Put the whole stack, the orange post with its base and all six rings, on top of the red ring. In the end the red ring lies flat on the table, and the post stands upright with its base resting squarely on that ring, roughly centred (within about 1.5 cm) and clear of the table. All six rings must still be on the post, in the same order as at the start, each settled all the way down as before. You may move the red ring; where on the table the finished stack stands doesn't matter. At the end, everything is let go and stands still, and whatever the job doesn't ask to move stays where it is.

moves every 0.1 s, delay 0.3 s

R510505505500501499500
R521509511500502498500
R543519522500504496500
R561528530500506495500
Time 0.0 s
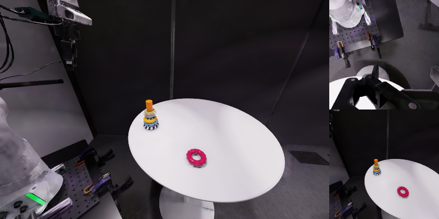C529 R400522379477597496456493589088e348465285

R573535536499507494500
R578539539499507494500
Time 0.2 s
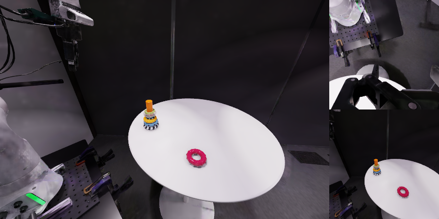C529 R404524382479598497457493590088e350463287

R579540541499506494500
R579539543499506494500
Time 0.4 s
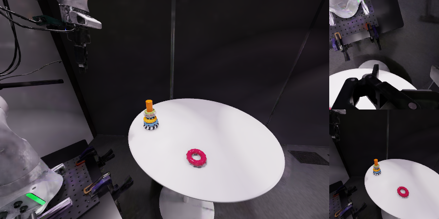C529 R417530388483599499461494592088e355460293

R578539543498506493500
R578540544498507493500
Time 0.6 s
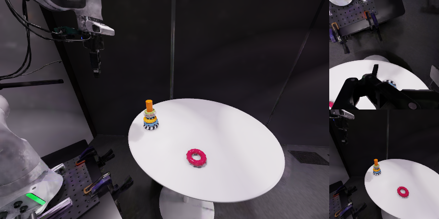C529 R429537393487599500464495593088e362457301

R575541544499507493500
R573541543499507494500
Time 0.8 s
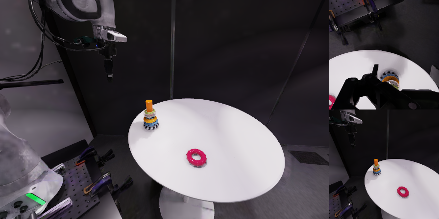C529 R437542397489599500466496594088e367456306

R564537538499507495500
R556532533499506495500
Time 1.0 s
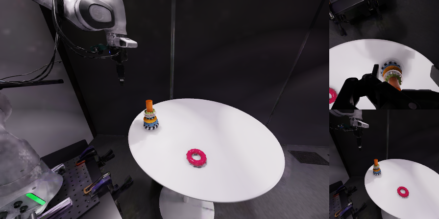C529 R451550404494600500470498595088e378455315

R542522526500505496500
R531514520500503497500
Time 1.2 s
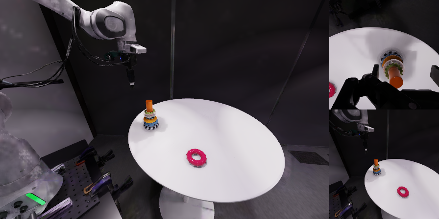C529 R460556408497600500473499596088e386456321

R519505513500502498500
R512499508
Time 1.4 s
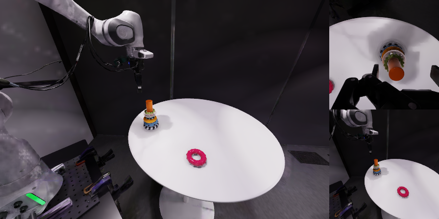C529 R465560411498600500474499597088e391457324

R507497505
R505496503
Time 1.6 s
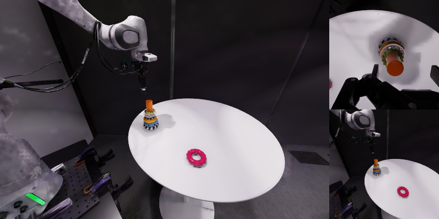C529 R468562413498600500475499597088e394458327

R504497502
R504498501
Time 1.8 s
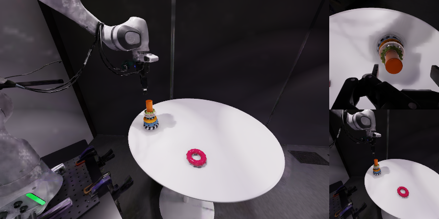C529 R469562414498600501475499597088e395458327

R504498501
R503499500
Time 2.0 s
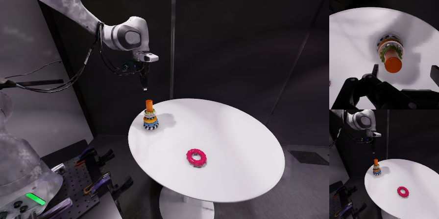C529 R469562414499600501476499597088e395458327

hold
hold
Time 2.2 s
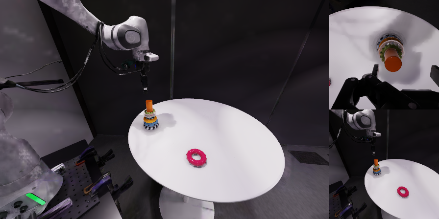C529 R469561414500600500476500597088e395458327

hold
hold
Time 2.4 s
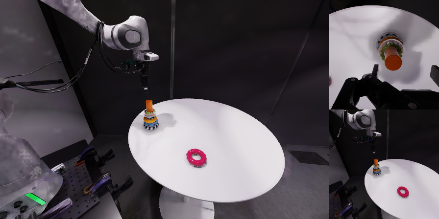C529 R470561414500600500476500597088e395458327

hold
hold
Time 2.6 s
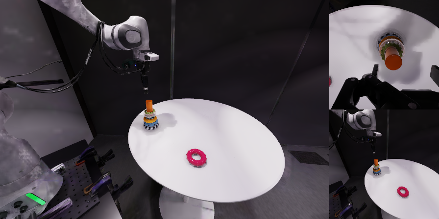C529 R470562414500600500476500597088e395459328

R505509497
R511517494
R514535493
R515550494
R510555496
R505554497
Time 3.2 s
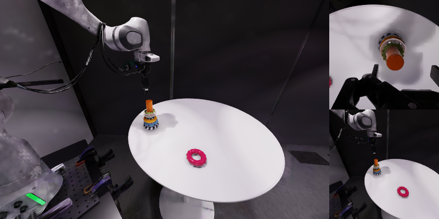C529 R473566413500600500477500597088e398459329

R502540497501499499478
R501527497501499499478
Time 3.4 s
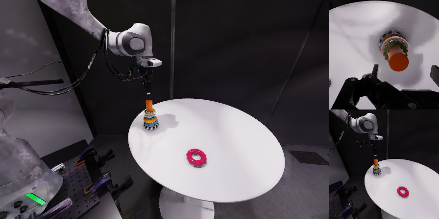C529 R474575413499600499477500597088e401461331

R500513496501500498481
R500505496501500498491
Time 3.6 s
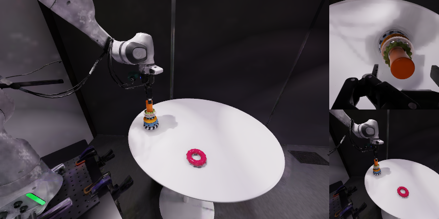C529 R474581413499600499476500597080e404462333

R500501496
R499500495
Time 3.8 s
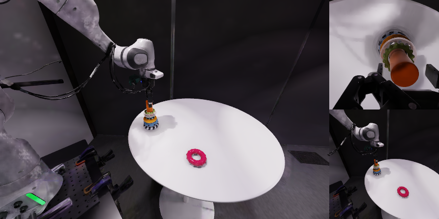C529 R475583413498600500476500597066e405463333

R499500495
R499500495
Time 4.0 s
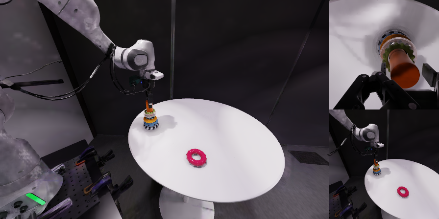C529 R475584413499600500476500597065e405463333

R499500495
R498499496
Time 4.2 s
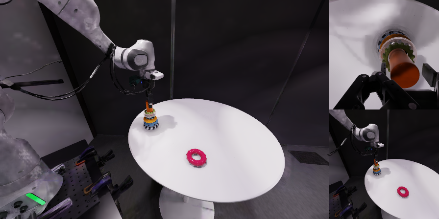C529 R475584413499600500476500597065e405463333

R497498497
R497497499
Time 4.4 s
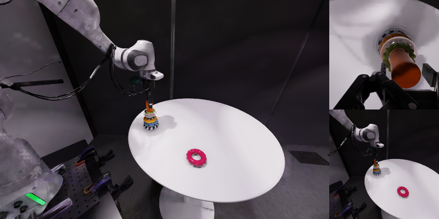C529 R475584413500600500477500597065e405463333

R498498499
hold
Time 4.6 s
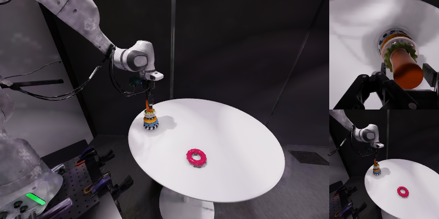C529 R475584412500600500477500597065e405463333

hold
hold
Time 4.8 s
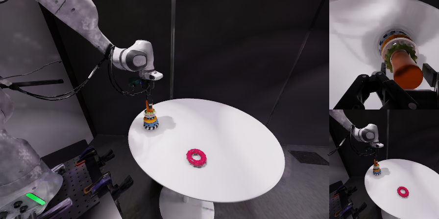C529 R474584412500600500476500597065e404462333

hold
R501501502
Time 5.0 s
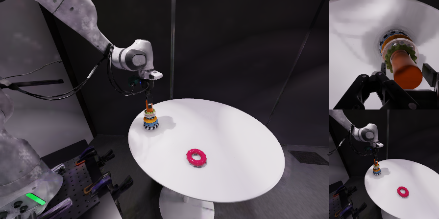C529 R474583412501600500476500597065e404462333

R501501502
R501501502
R501501502
R501501502
R501501502
R501501502
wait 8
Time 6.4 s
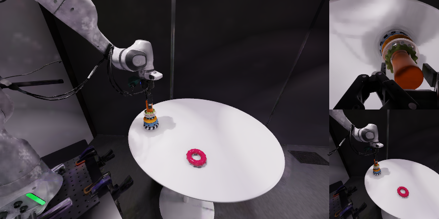C529 R474584412500600500476500597065e404462333

hold
hold
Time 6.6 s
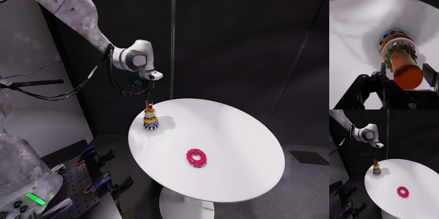C529 R475584412500600500476500597065e404462333

hold
R499500499499500501460
R499500499499500501460
R499500499499500501460
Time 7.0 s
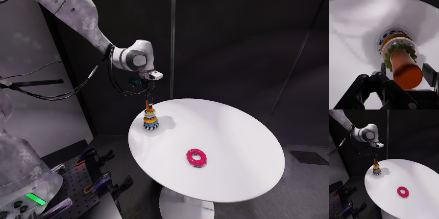C529 R475584412500600500476500597065e404462333

R499499499499500501460
R499499499499500501460
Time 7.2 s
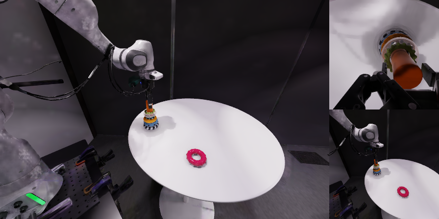C529 R475584413500600500476500597053e404462333

R499499499500500500461
R499499499500500500461
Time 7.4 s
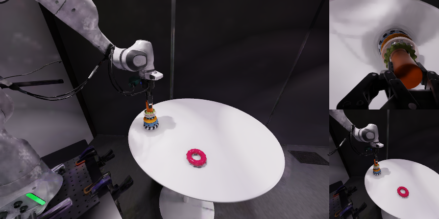C529 R475584413500600500476500597039e404463333

R498499499500500500461
R498499499
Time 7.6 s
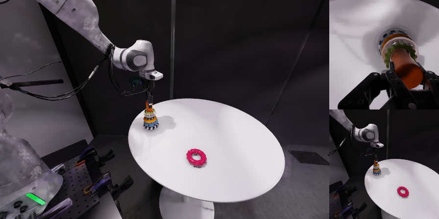C529 R475584413500600500476500597039e404463333

R498499499
R498499499
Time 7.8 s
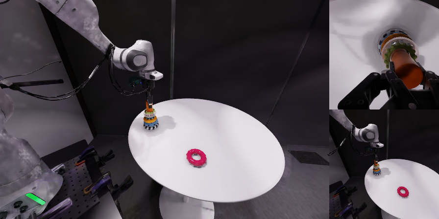C529 R475584413500600500476500597039e404463333

R499499499
R499491499
R499483499
R506471491
R515460484
R531461469
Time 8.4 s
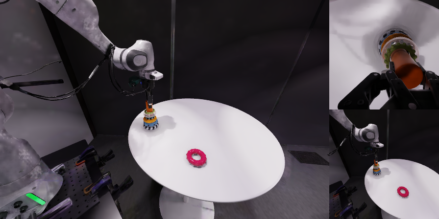C529 R475583412499600499476501597039e404462333

R543467456
R551479446
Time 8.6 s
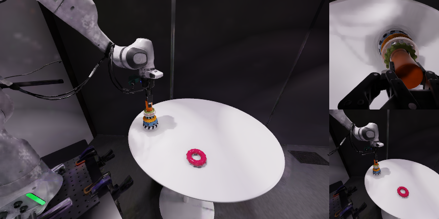C529 R475580411499600499477501597039e403462332

R554488443
R554494444
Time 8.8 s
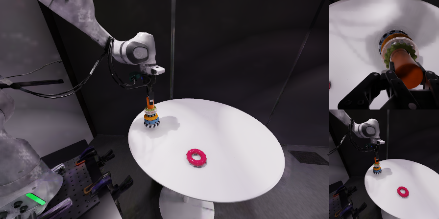C529 R483573403500600499477501597039e402460329

R553496447
R554496449
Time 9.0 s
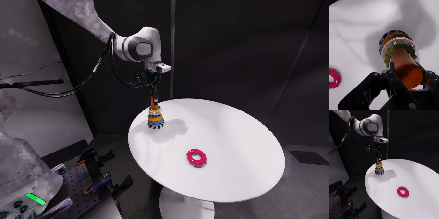C529 R489572396500600499477501597039e402460327

R555498451
R557499451
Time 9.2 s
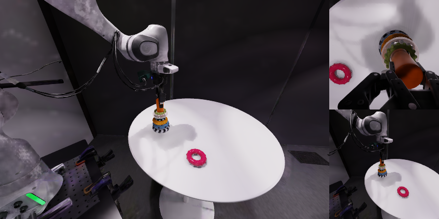C529 R496572386500600499477501597039e404460325

R558500451
R559500451
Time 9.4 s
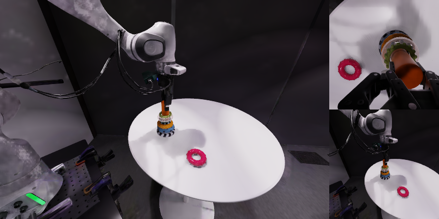C529 R504571377500600499477501597039e406461324

R559500451
R556501455
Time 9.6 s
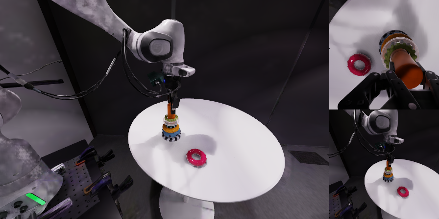C529 R511571369500600499477501597039e409462323

R553502459
R546506468
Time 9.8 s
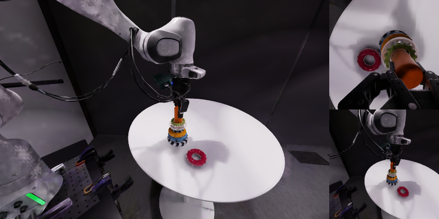C529 R519571360500600499477501597039e413463322

R539508474
R529511484
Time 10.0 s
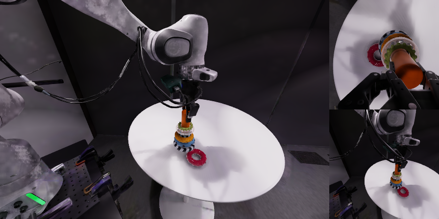C529 R525571352500600499477501597039e416465321

R521511491
R515507497
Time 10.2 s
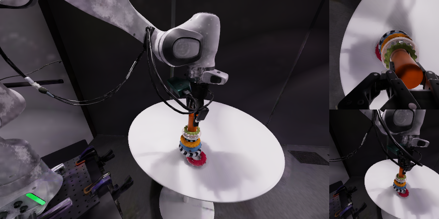C529 R531572347500600499477501597039e420467321

R512503500
R510500501
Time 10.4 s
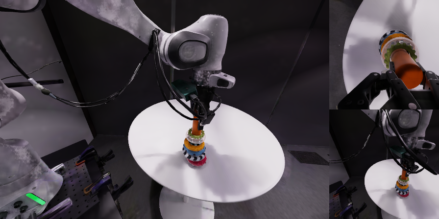C529 R533574345499600499477501597039e422468321

R509499500
R508499500
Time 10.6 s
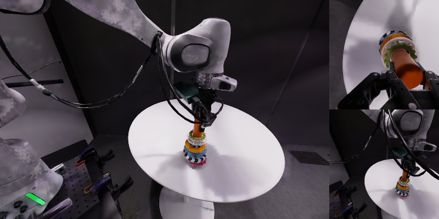C529 R534575345499600499477501597039e423469321

R508499500
R507499499
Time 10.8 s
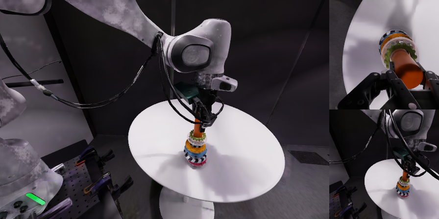C529 R534575345499600499477501597039e424469321

R506500499
R504501499
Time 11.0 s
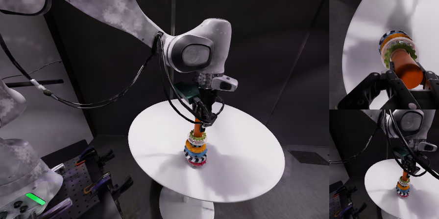C529 R534575345499600500477500597039e424469321

R502501500
hold
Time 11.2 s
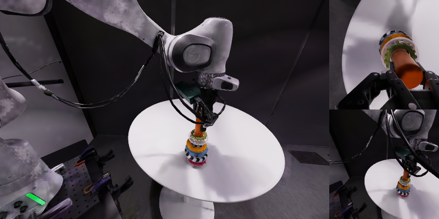C529 R535575345499600500477500597039e424470321

hold
hold
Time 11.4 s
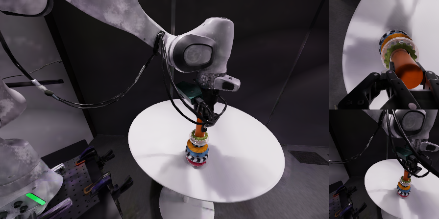C529 R536575345499600500476500597039e425470321

hold
R501502502
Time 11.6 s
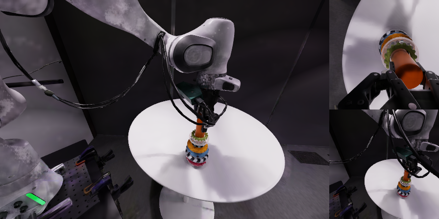C529 R536575345500600500476500597039e425470321

R502505502
R502506502
R502508502
R501508502
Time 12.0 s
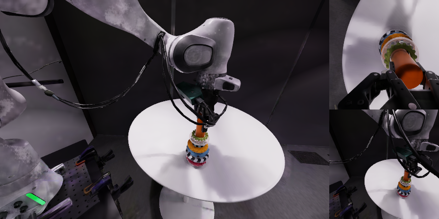C529 R536575345500600500476500597039e425470321

R501506501
R500503501
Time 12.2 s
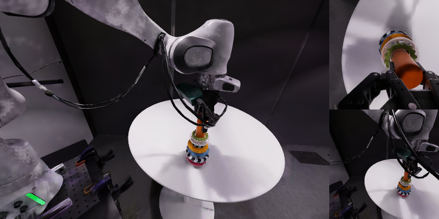C529 R536576345500600500476500597039e425470321

hold
hold
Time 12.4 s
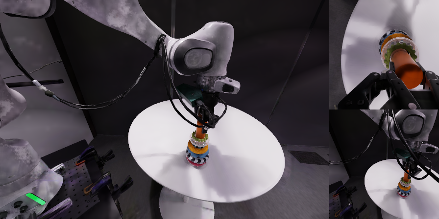C529 R537577345500600500476500597039e426471321

hold
hold
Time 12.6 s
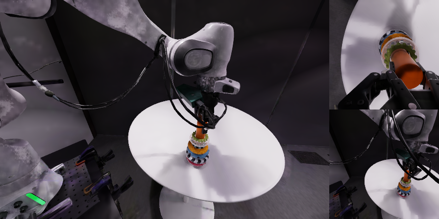C529 R537577345500600500476500597039e426471321

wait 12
R499501500500500500527
R499501500500500500527
R499501500500500500527
R499501500500500500519
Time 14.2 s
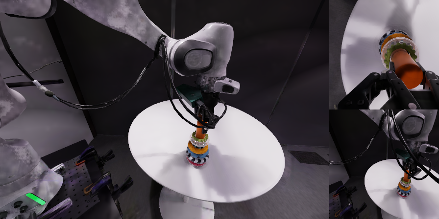C529 R537577345500600500476500597039e426471321

R499500499500500500511
hold
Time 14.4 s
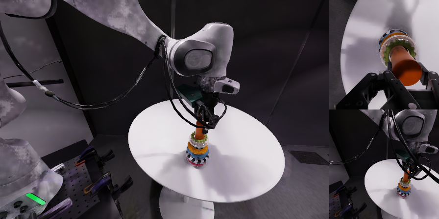C529 R537578345500600500476500597059e426471322

hold
hold
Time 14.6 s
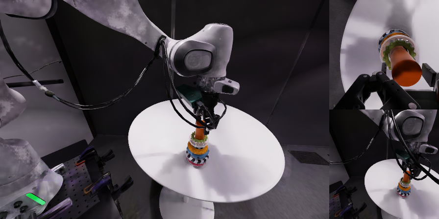C529 R537578345500600500476500597066e426471322

hold
hold
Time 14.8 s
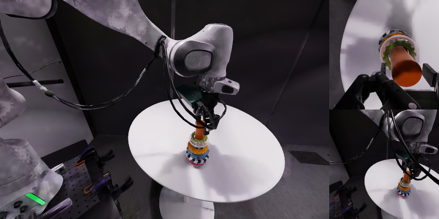C529 R537578345500600500476500597066e426471322

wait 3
R499489500500500500523
R499479500500500500523
R499462500500500500519
R498449499500500501510
